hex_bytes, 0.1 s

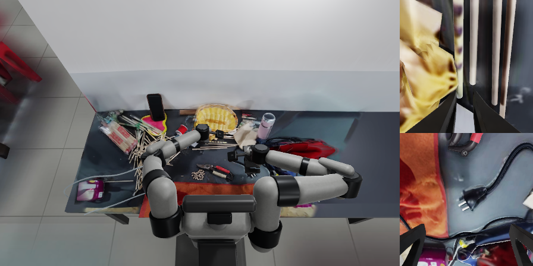R 213 1080 443, 1 100 -2, 1 2 100, 89. L -8 1202 636, -1 100 4, -5 4 -100, 17. Camera 1221, -2 87 50, 100 2 0

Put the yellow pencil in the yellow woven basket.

80080080080080080001C7FD804821800800800D1D
